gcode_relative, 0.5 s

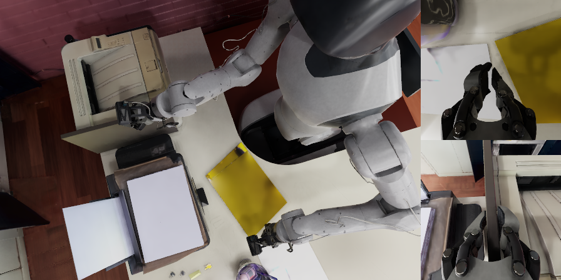R 628 -142 295, 88 -14 -46, -13 -99 5, 17. L 285 429 41, 35 15 -92, -5 -98 -18, 0. Camera 439 215 1193, -8 -21 -98, -94 35 0

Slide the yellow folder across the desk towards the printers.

T1 G91 G1 X2.7 Y-0.5 Z-7.7 A0.1 B0.5 C0.3 S0.0
T2 G91 G1 X0.7 Y-0.2 Z-6.9
